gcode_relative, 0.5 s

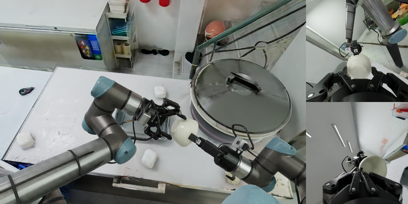R 376 -86 378, 13 92 36, 57 22 -79, 4. L 404 -32 364, 3 -87 -50, -66 36 -66, 86. Camera 78 -34 989, 54 16 -83, 29 -96 0

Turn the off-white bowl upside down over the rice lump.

T1 G91 G1 X0.0 Y0.0 Z0.0 A0.0 B0.0 C0.0 S0.0
T2 G91 G1 X-0.2 Y-3.9 Z-2.8 A0.0 B0.0 C0.0 S86.6
